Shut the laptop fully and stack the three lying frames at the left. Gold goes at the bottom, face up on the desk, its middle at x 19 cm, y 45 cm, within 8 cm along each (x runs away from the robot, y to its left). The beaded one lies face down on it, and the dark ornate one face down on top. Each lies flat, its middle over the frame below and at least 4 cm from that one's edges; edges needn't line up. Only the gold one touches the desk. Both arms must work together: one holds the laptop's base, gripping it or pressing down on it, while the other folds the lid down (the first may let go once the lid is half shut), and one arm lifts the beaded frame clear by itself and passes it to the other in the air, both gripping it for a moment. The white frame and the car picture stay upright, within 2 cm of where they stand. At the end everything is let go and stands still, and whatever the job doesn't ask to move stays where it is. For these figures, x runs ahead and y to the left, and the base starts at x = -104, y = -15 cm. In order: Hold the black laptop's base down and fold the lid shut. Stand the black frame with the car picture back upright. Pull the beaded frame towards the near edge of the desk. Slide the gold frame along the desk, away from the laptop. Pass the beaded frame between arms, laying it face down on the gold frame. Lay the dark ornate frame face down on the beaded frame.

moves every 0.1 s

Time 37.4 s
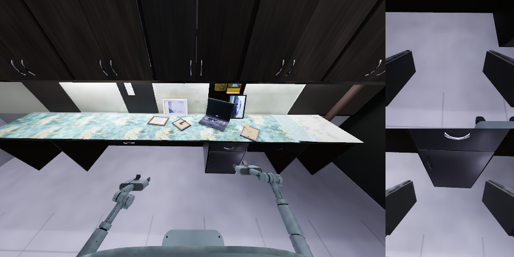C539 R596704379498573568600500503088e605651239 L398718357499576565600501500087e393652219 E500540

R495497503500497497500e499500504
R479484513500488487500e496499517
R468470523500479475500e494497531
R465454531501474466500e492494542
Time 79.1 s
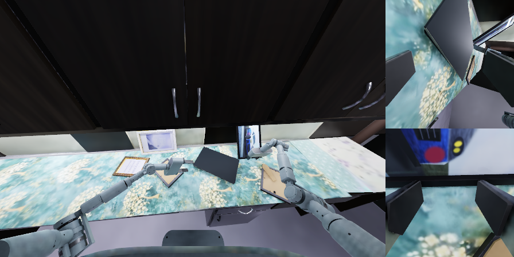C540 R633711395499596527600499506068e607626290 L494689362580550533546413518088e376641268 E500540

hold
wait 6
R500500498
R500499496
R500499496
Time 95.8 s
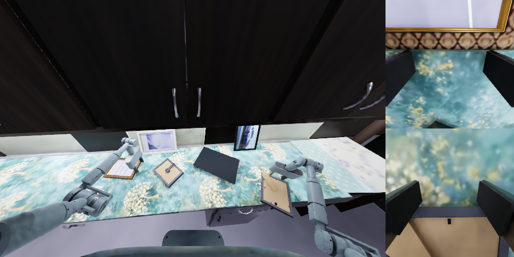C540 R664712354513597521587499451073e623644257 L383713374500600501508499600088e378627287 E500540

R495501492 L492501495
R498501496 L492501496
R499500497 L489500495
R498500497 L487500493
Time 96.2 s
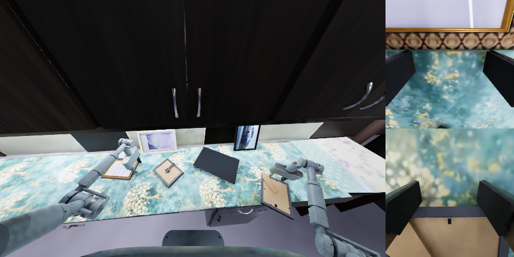C540 R663712352513597521587499451073e622645254 L378713372500600501508499600088e375628285 E500540

R499501498 L491501495
R500496500 L491501495
R501490502 L489500494
R501489503 L487500494
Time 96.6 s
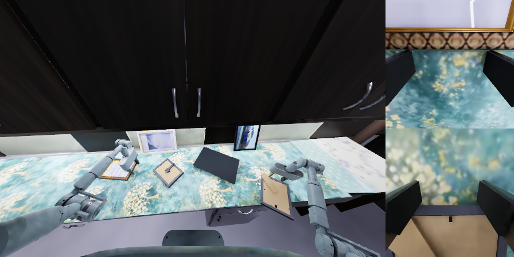C540 R662711352512597520587499451073e622645254 L374713370500600501508499600088e373629282 E500540

R500493502 L491501496
R500493501 L491500495
R501490501 L489500493
R501488502 L487501493
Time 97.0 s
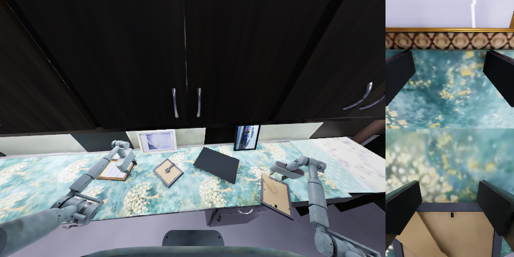C540 R662707352512597520587499452073e622645255 L370713368500600501508499600088e370629280 E500540

R500492502 L491501496
R500492501 L495500498
R500488501 L496500498
R501488501 L496500498
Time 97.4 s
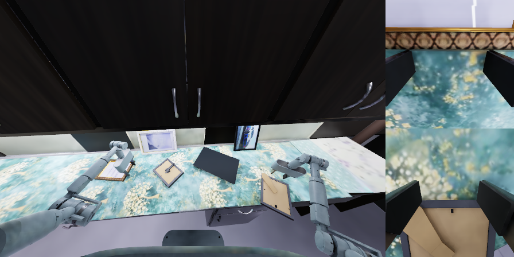C540 R662703353512597520587499452073e623644256 L368713367500600501508499600088e369630279 E500540

R501488501 L499494499
R500488501 L503489499500500501500
R500488501 L504489500
R500494501 L502490500501500505500
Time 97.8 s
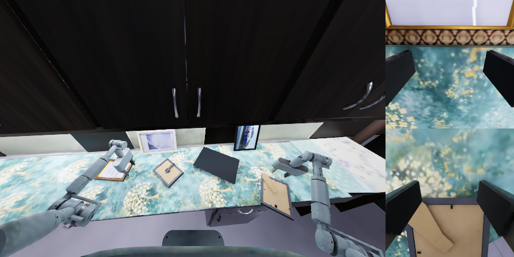C540 R662698353512597520587499452073e624644257 L368709366497600500508500600088e368630279 E500540

L500491500501500508500
L501493500501501507500
L501493500500500506500
L501494499500500506500
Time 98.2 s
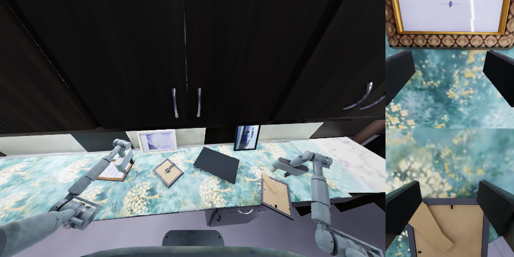C540 R662698353512597520587499451073e624643257 L367706366486599501508500600088e369631278 E500540

L501494500501500506500
L500495500501500506500
L500496500500500505500
L501496500500500504500
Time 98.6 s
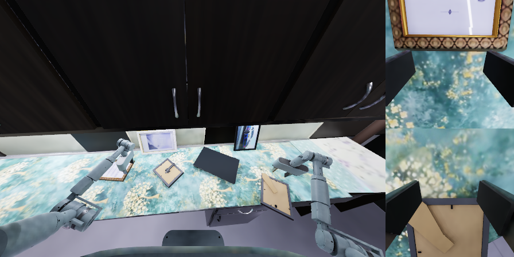C540 R662698353512597520587499451073e624643257 L367703366478598502508500600088e371631278 E500540

L501496500501500504500
L500497500500500503500
L500497500500500503500
L500497500501500503500
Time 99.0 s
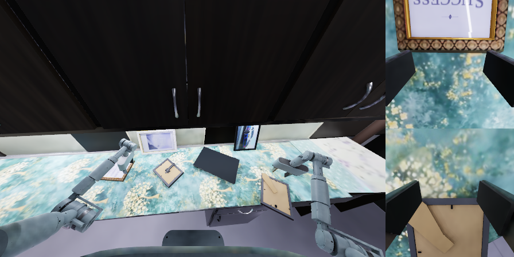C540 R662698353512597520587499451073e624643257 L367702366473596502508500600088e371631279 E500540

L500498499500500503500
L500497500500500503500
L501497500500500503500
L500497500500500503500
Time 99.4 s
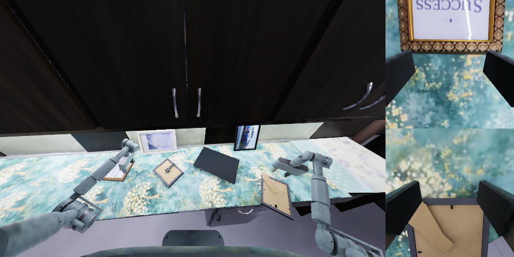C540 R662698353512597520587499451073e624643257 L367701365468595502508500600088e372632279 E500540

L500497500501500503500
L500497500501500503500
L501498500500500503500
L500498500500500503500
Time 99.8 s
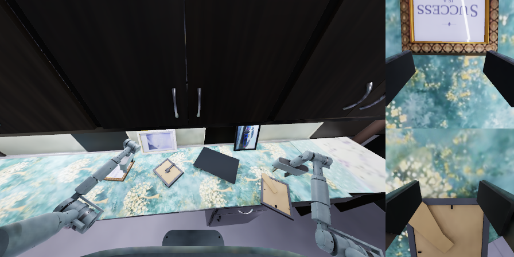C540 R662698353512597520587499451073e624643257 L367699366464593503508500600088e373632279 E500540

L500498500
hold
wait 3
R506503495499500496500e501502494
R519508482498500485500e502508478
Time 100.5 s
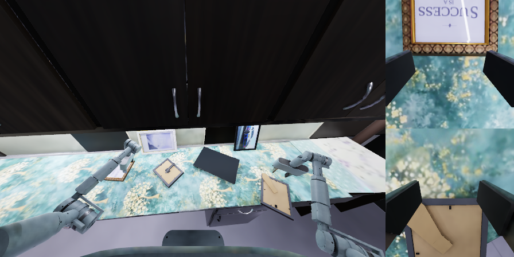C540 R664698352518596520587494451073e624644254 L367699366463593503508500600088e373632279 E500540

R530509469498498473500e504513458
R528503465499494466500e506514443
R514496467501489464500e507511434
R493490473504484467500e507506431
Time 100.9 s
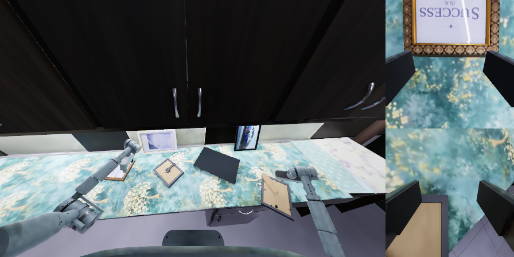C540 R674697339560576527578452460073e627649232 L367699366463593503508500600088e373632279 E500540

R474488479506481474500e507501435
R468489485505483482500e506497449
R475495489503489491500e504497470
R489500494500496497500e502498488
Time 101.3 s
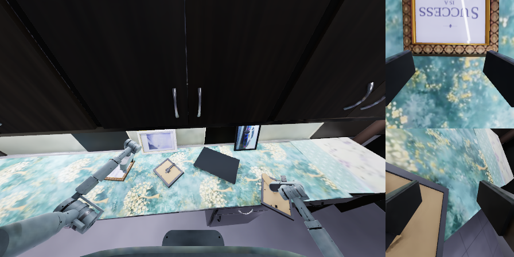C540 R663693334568558545573438471073e629648213 L367699366463593503508500600088e373632279 E500540

R499501498
hold
hold
hold
R501500498500499499500e501499495
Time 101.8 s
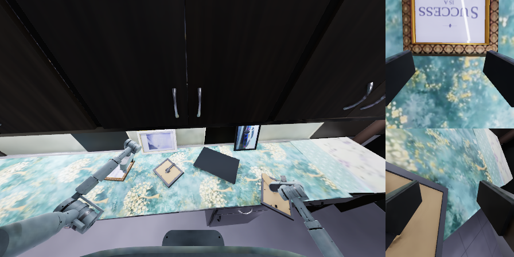C540 R663693334568558545572437472073e629648212 L367699366463593503508500600088e373632279 E500540

R505499493501496495500e501498484
R508499485501493490500e500495471
R507500478499490487500e500492460
R504499473498486484500e500488452
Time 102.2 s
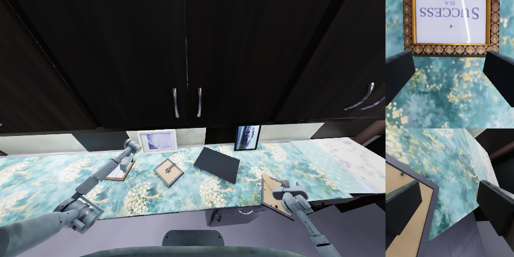C540 R666691328570546555564426480073e629645199 L367699366463593503508500600088e373632279 E500540

R499498468497482482500e500481443
R489498465495479481500e500476440
R479500462493476481500e499470439
R470504460491474483500e499465441
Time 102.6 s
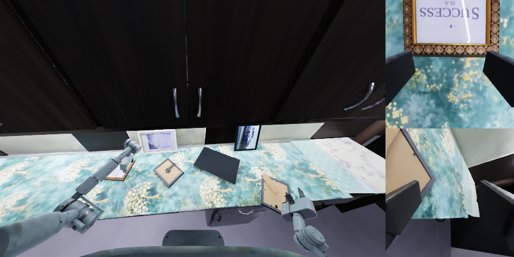C540 R659690315558531575543410505073e629634175 L367699366463593503508500600088e373632279 E500540

R463508458489474485500e500461446
R459512456488474487500e500460452
R460515456488476490500e500462459
R465513461490480492500e500467469
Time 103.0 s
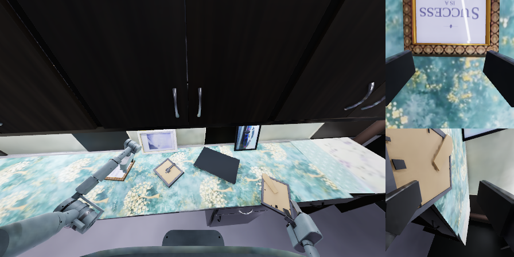C540 R642694298532536587518407532073e629619156 L367699366463593503508500600088e373632279 E500540

R474510468492486495500e500475478
R485507480495492498500e500485487
R496503492498498499500e500494496
R500501498
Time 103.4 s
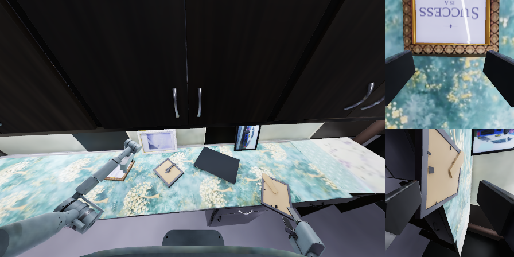C540 R636696291524541588511409539073e629613151 L367699366463593503508500600088e373632279 E500540

hold
hold
hold
R501505500505500498508
R501511500510499497508
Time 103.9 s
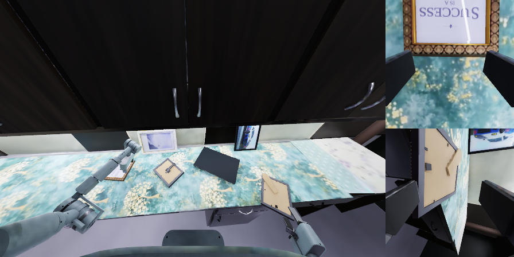C540 R637697290525535590510406534080e629615152 L367699366463593503508500600088e373632279 E500540

R498514499510499497500
R497515500510498497506
R499514502511499497506
R500514502510499496500
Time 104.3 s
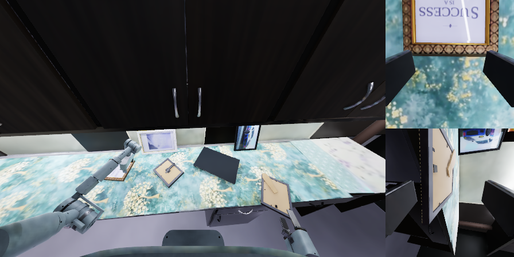C540 R637703290526518595505402517086e633622161 L367699366463593503508500600088e373632279 E500540

R500513504509499497500
R500513506508499498500
R501511506508500498500
R501511508506500498486
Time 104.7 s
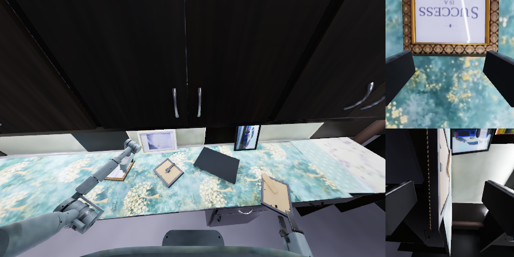C540 R638707292526505597501400505082e632631170 L367699366463593503508500600088e373632279 E500540

R502512509504500498486
R502510509504500499495
R502508510502500499477
R503507512501500499477
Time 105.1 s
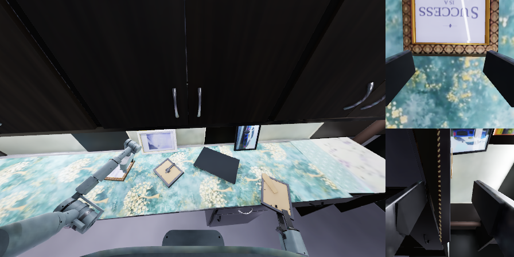C540 R639711296526500597499400500056e630636176 L367699366463593503508500600088e373632279 E500540

R504507512501500500492
R502504509500500500491
R501500507500500500492
R501500504500500500489
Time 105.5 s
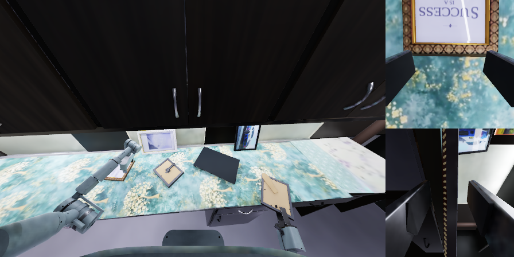C540 R640712300525500597500400500044e629638179 L367699366463593503508500600088e373632279 E500540

R501500503500500500490
R501500501500500500460
R500500500500500500462
R500500500500500500480
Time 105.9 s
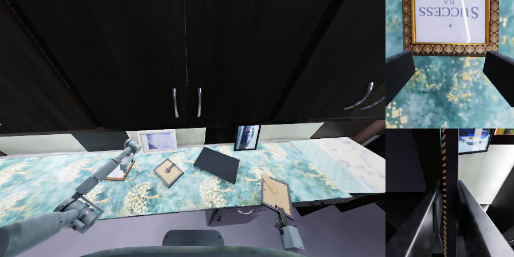C540 R640712300525500597500400500014e629638180 L367699366463593503508500600088e373632279 E500540

R500500500500500500487
R500500500500500500487
R500500500500500500487
R500497500
R500494500
R500490500
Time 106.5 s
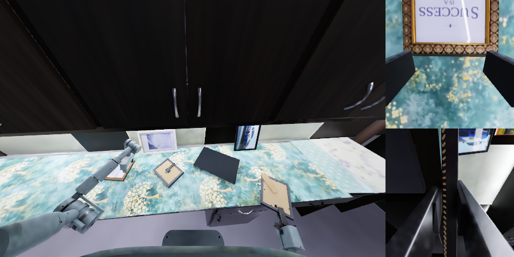C540 R639711301525501597500400500015e630638179 L367699366463593503508500600088e373632279 E500540

R500487500
R501487500
R501488499
R501487499
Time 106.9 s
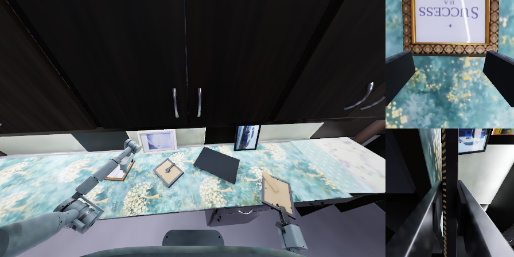C540 R639706301525501597501400500015e632635175 L367699366463593503508500600088e373632279 E500540

R500487500
R500487500
R500486499
R500488499
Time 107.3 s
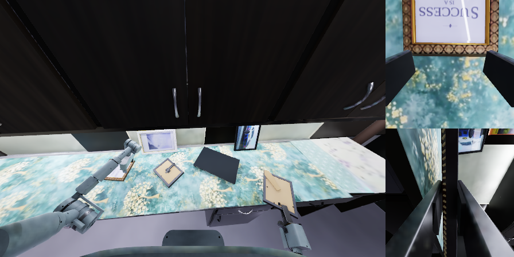C540 R639700301525501597501400500015e633632172 L367699366463593503508500600088e373632279 E500540

R501488500
R501487500
R500487500
R500487499
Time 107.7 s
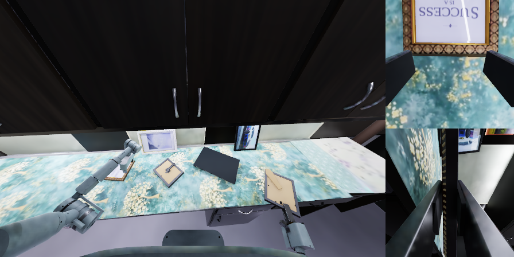C540 R639695301525501597501400500015e635629170 L367699366463593503508500600088e373632279 E500540

R500487499
R500488500
R500493500
R501498499
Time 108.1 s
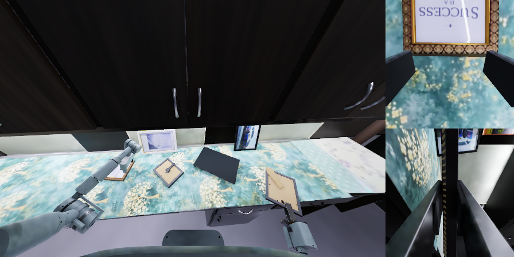C540 R639691301525501597501400500015e636627168 L367699366463593503508500600088e373632279 E500540

hold
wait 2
R489500508501497501490e499504504
R459497529502490504490e498512514
R421492552503481508490e497521527
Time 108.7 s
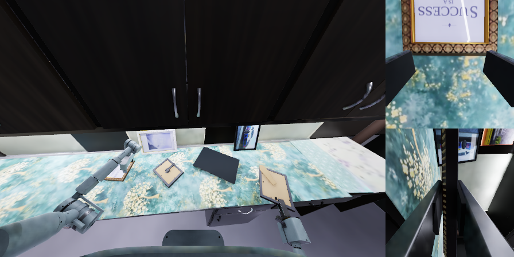C540 R627691309514500599504400500015e636630173 L367699366463593503508500600088e373632279 E500540

R389484565505473509490e496529541
R368474568505468508490e496532553
R358468560504465505490e496530560
R360464547504465500490e496527566
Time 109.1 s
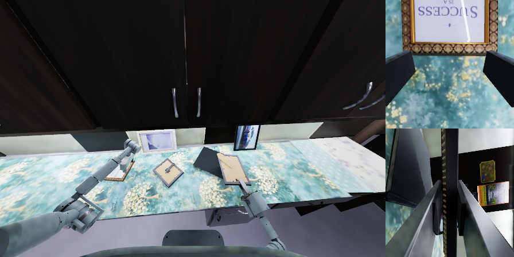C540 R569682334465496594514401501014e634642194 L367699366463593503508500600088e373632279 E500540

R373467534503468496490e496521567
R394471523503473493490e496514564
R418477514503479491490e497508556
R443483510502486492490e498504543
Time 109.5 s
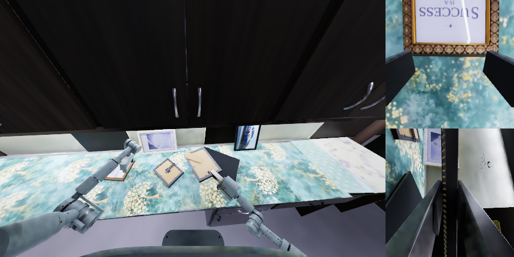C540 R527672343433500574502400502015e633648218 L367699366463593503508500600088e373632279 E500540

R469491505501492495490e499501525
R489495502501497498490e500500510
hold
hold
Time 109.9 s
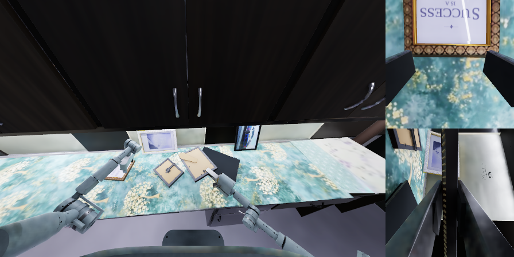C540 R522671344429502571499400501015e632649224 L367699366463593503508500600088e373632279 E500540

hold
hold
L504502500500503499500e499502498
L514508499501509494500e494506489
L526512498503516487500e487510478
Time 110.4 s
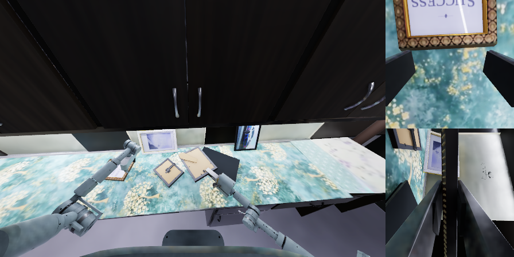C540 R522671344429502571499400501015e632649224 L373700366470595508518497598088e371633276 E500540

L537511495506521483500e481513468
L546505492509526481500e477514460
L552494487512529480500e475512455
L557481482514530480500e474509452
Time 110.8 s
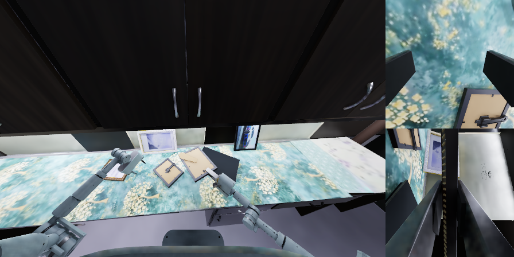C540 R521671344429502571499400501015e632649224 L394699364508595529552471581088e362638259 E500540

L556470477516528482500e476505454
L554462474516525484500e478502457
L544462474515521488500e481499464
L534467478512515491500e485498473
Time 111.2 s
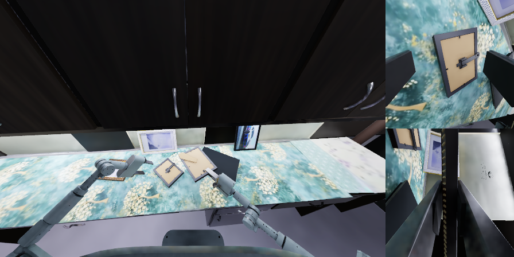C540 R521671344429502571499400501015e632649224 L416683354540581542566442548088e353639243 E500540

L519480485507509495500e491498484
L506493494502503498500e497499494
hold
hold
